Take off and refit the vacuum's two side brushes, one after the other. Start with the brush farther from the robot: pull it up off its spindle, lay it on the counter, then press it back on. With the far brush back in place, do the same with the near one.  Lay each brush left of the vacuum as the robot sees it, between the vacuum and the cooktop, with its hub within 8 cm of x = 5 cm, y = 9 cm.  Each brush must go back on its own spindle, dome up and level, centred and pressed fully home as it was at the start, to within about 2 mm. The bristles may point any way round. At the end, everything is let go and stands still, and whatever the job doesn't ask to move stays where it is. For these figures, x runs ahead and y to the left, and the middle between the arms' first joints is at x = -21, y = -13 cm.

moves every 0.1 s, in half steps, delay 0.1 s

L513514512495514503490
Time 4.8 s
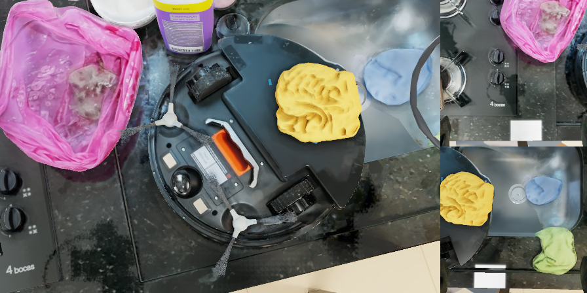C576 R571623300487589543596501526098 L430621263488589544597500526098

L526528526492528506490
L541542540490536508486
L545550549489540510490
L541544542491534510495
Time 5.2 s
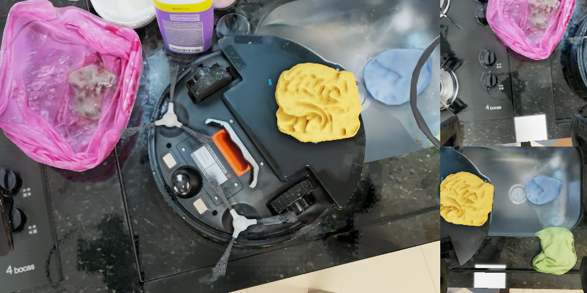C576 R571623300487589543596501526098 L436627268494591541599501511080

L541544542491532510490
L542544544493532511490
L540544544493532511495
L542548544491532510490
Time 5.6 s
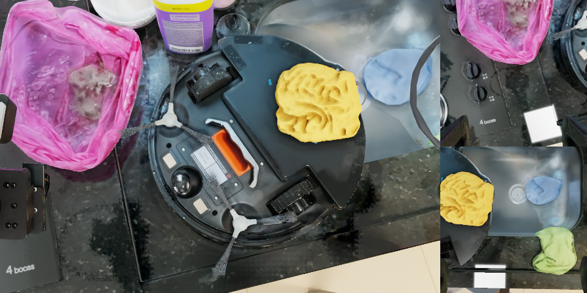C576 R571623300487589543596501526098 L443634275498592538600504494070

L544548545491534512490
L542546544493532511495
L542548544493532511490
L544548545493534511490
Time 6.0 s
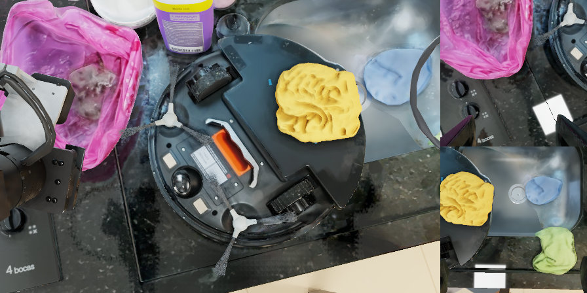C576 R571623300487589543596501526098 L451642283501594534597507478056

L543546542491532510495
L544548545491534510490
L545546549495534511490
L544536551499534510495
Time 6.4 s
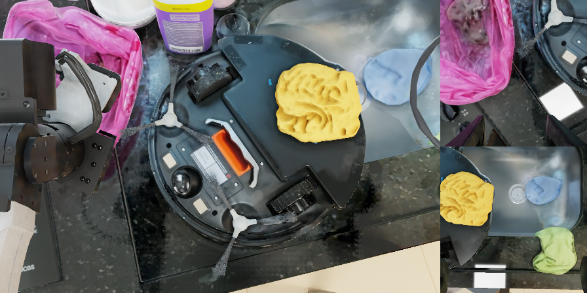C576 R571623300487589543596501526098 L458652289503596527592508462042

L546532554502534509494
L546530560506536508494
L544524559508534508500
L547526558506536508500
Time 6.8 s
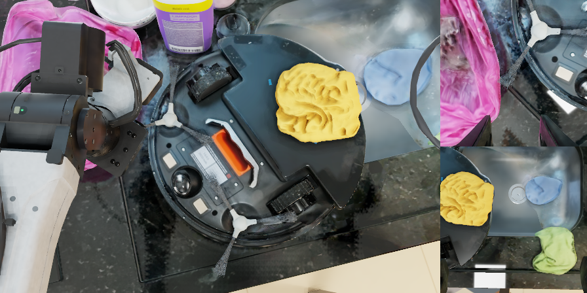C576 R571623300487589543596501526098 L465661296504597523584509447037

L546526560506538510500
L539518554506534508500
L535518547502536509500
L529512545502534509500
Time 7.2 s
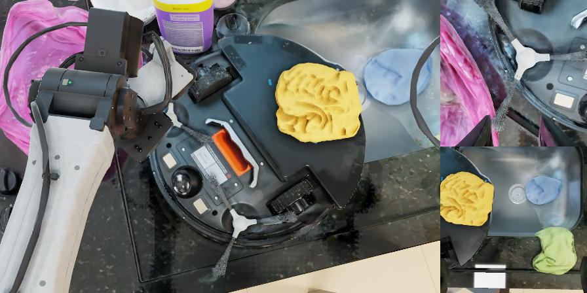C576 R571623300487589543596501526098 L471668302505598520574510434037

L526512542502532509500
L521508528502526507500
L515504523500526506500
L513502520498526508500
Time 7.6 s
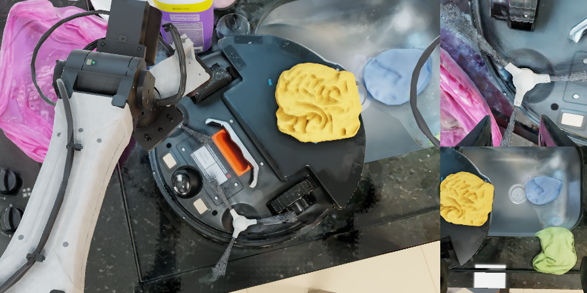C576 R571623300487589543596501526098 L474672305505598517565510425037

L513504522496526507500
L511506520496526507500
L511502520498524506500
L510502517498530506500
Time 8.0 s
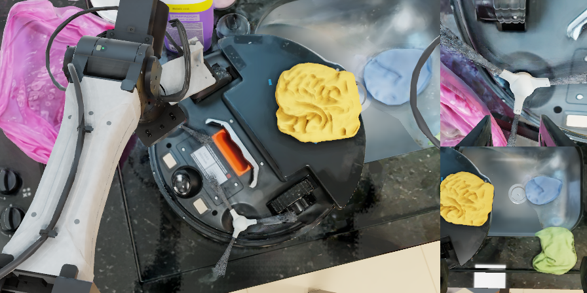C576 R571623300487589543596501526098 L474675306503599511557507418037

L508502517496536507500
L509502515496534507500
L508498517500526506500
L509494515503518503500
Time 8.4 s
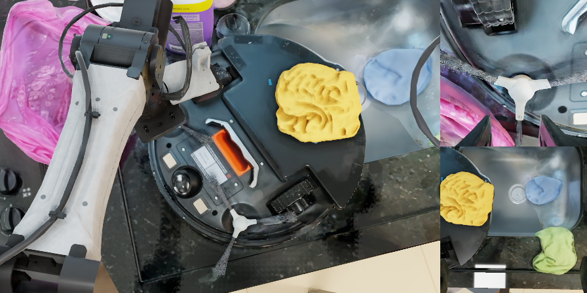C576 R571623300487589543596501526098 L475677306502600506546505411037

L509490515506512502500
L509490515504508501500
L507490514504506501500
L509490515506506502500
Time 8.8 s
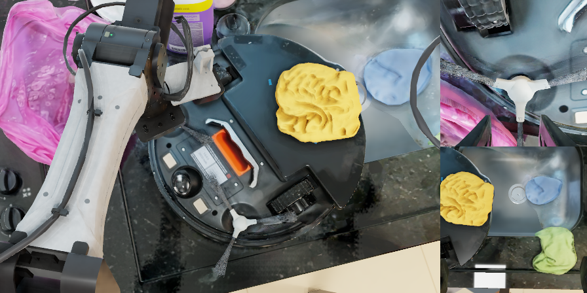C576 R571623300487589543596501526098 L475676307502600506543505410037

L506494510
L505496505
L501496504
hold
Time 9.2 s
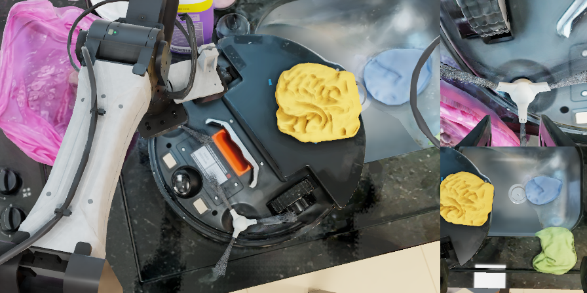C576 R571623300487589543596501526098 L476676308501600508541506409037

hold
hold
L503512497494496500500
L507522496489494501500
L507524496487492501500
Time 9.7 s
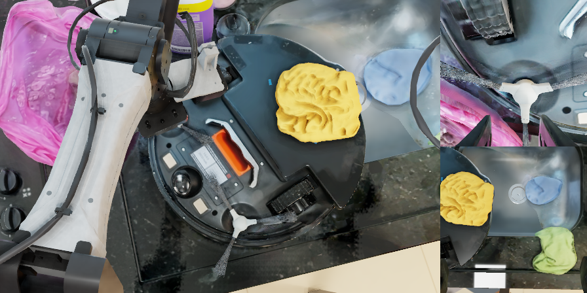C576 R571623300487589543596501526098 L476677308501600506541505409037

L506524493489492501500
L501518496494494500500
L501514496496494501500
L499514496496496501500
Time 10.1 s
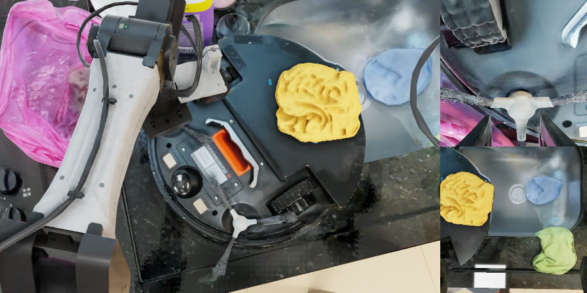C576 R571623300487589543596501526098 L477680308500600502542501409037

L499518496493496502500
L499518496493496502500
L499514496496496501500
L501506496
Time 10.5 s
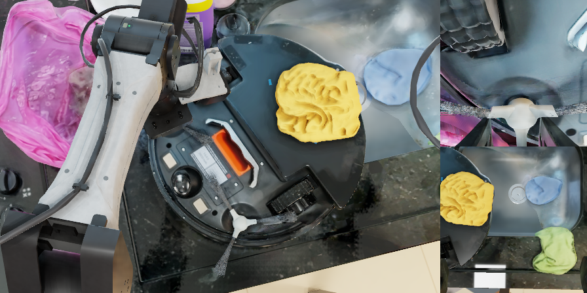C576 R571623300487589543596501526098 L476683307499600499542499409037

hold
L499500496
L499500496
L501500496
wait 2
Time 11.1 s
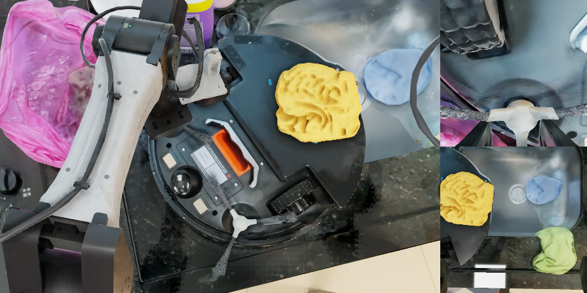C576 R571623300487589543596501526098 L476683307499600499543499410037

hold
hold
L501500498500500500463
L501500498500500500463
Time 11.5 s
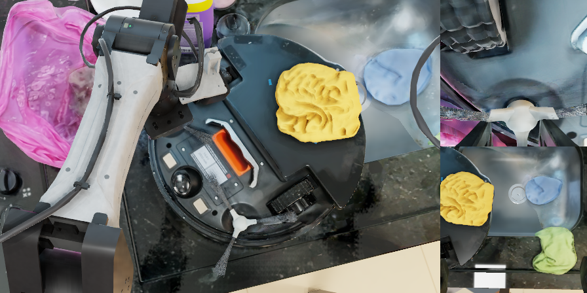C576 R571623300487589543596501526098 L477683306499600497543498410022

L499500502502500501479
L498500501502500501479
L498500501502500501479
L499488504504500499490
L499478504507500498490
L500462506511500497490
L500446506516500496490
L500438508518500496490
L500432508518500496490
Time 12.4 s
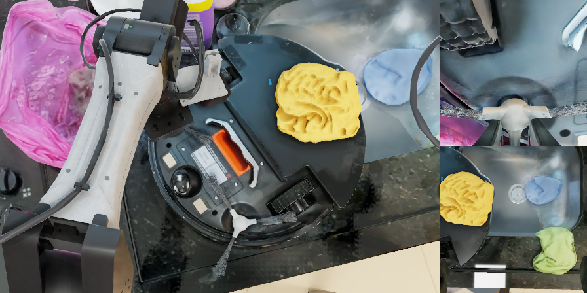C576 R571623300487589543596501526098 L477682306499600498543499410022

L500436508518500496490
L500444508516500496490
L500456506511500497490
L499468502507500498490
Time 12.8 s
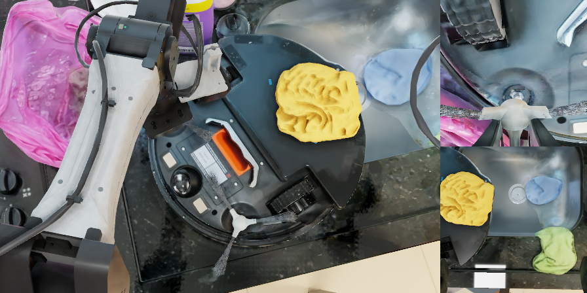C576 R571623300487589543596501526098 L477678307500600503543503410022

L499472502507500498490
L499472502507500498490
L499474502
L498480499
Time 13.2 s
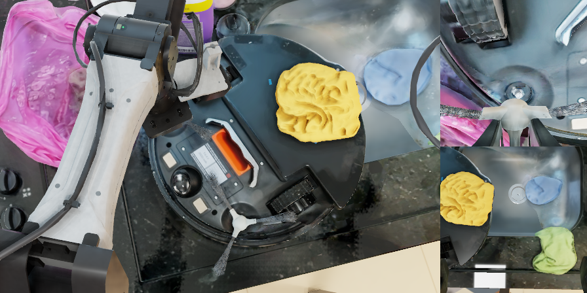C576 R571623300487589543596501526098 L477676308501600505543505410022

L498490499
hold
hold
hold
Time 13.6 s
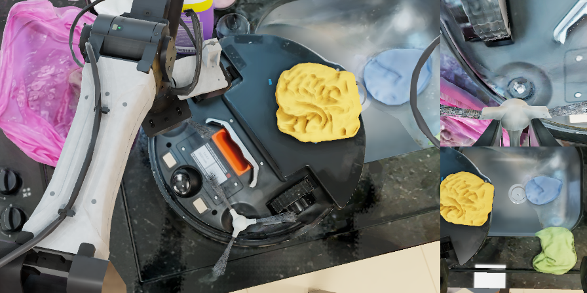C576 R571623300487589543596501526098 L477674308501600507543506410022

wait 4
L486496474498500499490
L472488449496500501490
L468486448
L461486446
L457498437
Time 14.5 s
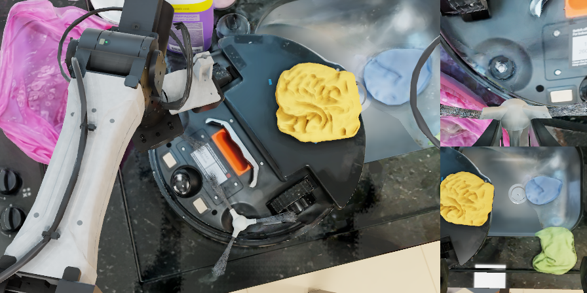C576 R571623300487589543596501526098 L473671300501600505544504410022

L452506425496502501490
L466504449
L465508451
L462514442496502501490
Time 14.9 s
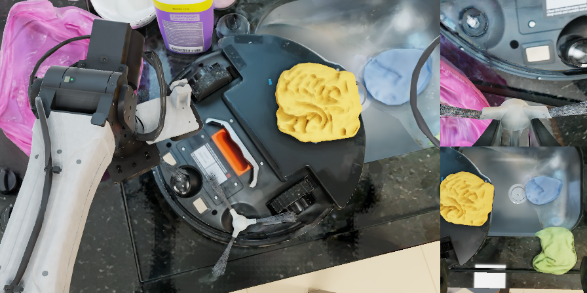C576 R571623300487589543596501526098 L467670290501600505544504410022

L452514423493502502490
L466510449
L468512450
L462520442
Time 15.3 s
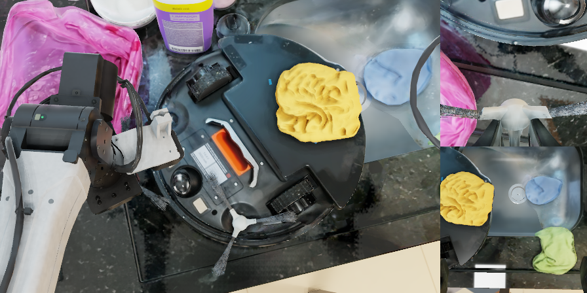C576 R571623300487589543596501526098 L462671280501600504545503411022

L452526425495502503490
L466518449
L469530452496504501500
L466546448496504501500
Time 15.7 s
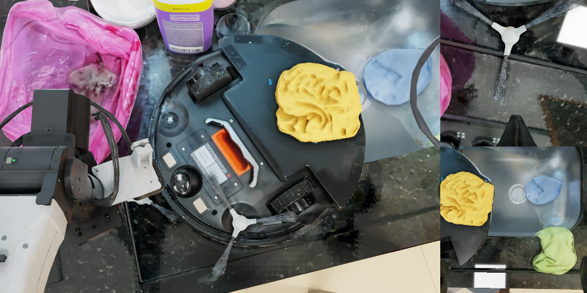C576 R571623300487589543596501526098 L456673271501600504545503411000

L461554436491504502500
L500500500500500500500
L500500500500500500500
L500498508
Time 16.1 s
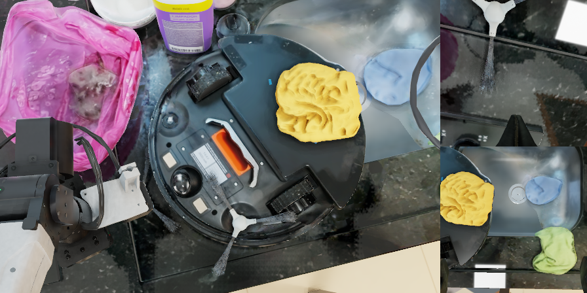C576 R571623300487589543596501526098 L453675266501600503545503411000

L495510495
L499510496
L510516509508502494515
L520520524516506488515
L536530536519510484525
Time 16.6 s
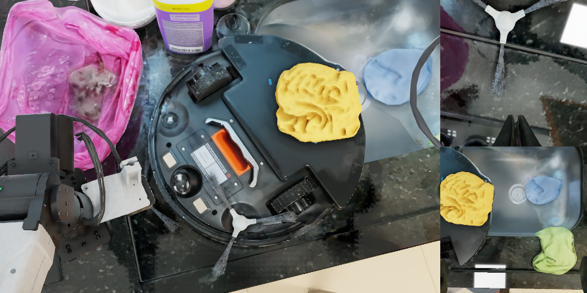C576 R571623300487589543596501526098 L454676270502599510545508411014

L545538541517512484516
L540538529510510486508
L540544519501512488516
L535550516495510488515
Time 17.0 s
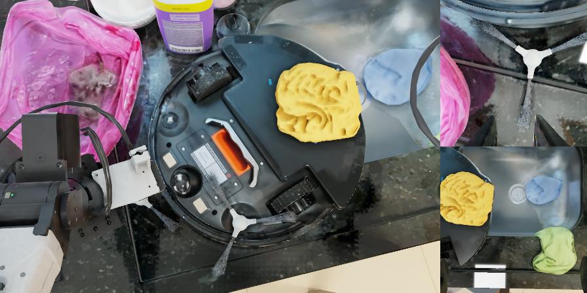C576 R571623300487589543596501526098 L458677278509597523542517411037

L533554515493510488507
L525546507492508492500
L520544501492508492500
L517544498492510492500
